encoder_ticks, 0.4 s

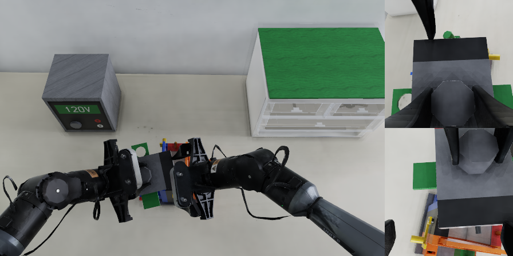R joints 43 90 -67 30 40 -82, 248 32 214, 18 60 -78, 93 16 34, 99. L joints -21 67 -45 -37 40 86, 255 116 230, 43 -56 -71, -90 -24 -36, 36. Camera 4 4 865, 51 0 -86, 1 -100 0
2533,3069,1288,2391,2509,1115,99,1814,2809,1532,1623,2506,3032,36

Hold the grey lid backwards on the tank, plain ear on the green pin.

2536,3069,1285,2393,2493,1115,99,1836,2801,1560,1569,2548,3143,0
